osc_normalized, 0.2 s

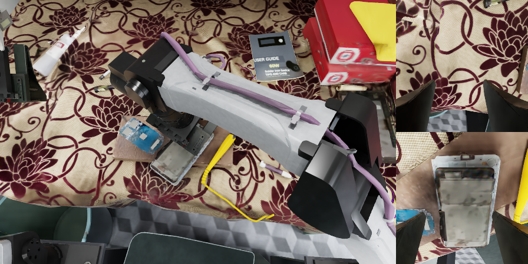R 273 62 63, 25 -17 -95, -56 -83 0, 86. L 313 380 161, 56 1 -83, 1 -100 0, 61. Camera 54 -1 558, 43 5 -90, 5 -100 -3

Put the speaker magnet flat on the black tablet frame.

[0.036, 0.019, 0.080, 0.003, -0.038, 0.065, -1.00, 0.000, 0.000, 0.000, 0.000, 0.000, 0.000, -0.37]
